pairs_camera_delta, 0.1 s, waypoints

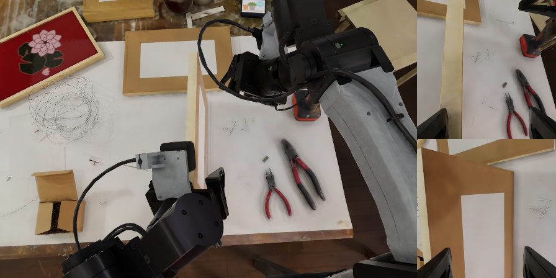R 55 -101 533, -49 -1 87, 86 19 48, 56. L -12 62 463, 29 -46 84, 92 -9 -37, 65. Camera 702, 0 -34 -94

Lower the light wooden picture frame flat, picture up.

R: position x=-22 y=-18 z=-10 rotation rx=+3.4 ry=+3.5 rz=+1.8 grip=+16 | L: position x=+0 y=+12 z=+18 rotation rx=-4.0 ry=-1.6 rz=+0.9 grip=-1
